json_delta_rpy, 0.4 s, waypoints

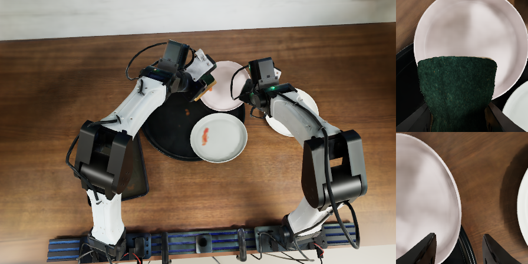R 434 -180 91, 49 -1 -87, -42 -88 -23, 38. L 462 -15 126, 36 -50 -79, -80 -60 1, 43. Camera -4 13 929, 36 -2 -93, -5 -100 0

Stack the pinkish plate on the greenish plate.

{"right": {"position": {"x": 23.1, "y": 0.1, "z": -41.9}, "rotation": {"roll": 0.1, "pitch": 0.0, "yaw": 0.1}, "grip": 0.40}, "left": {"position": {"x": 22.8, "y": -38.8, "z": -18.9}, "rotation": {"roll": 0.4, "pitch": -0.7, "yaw": -2.7}, "grip": 0.00}}
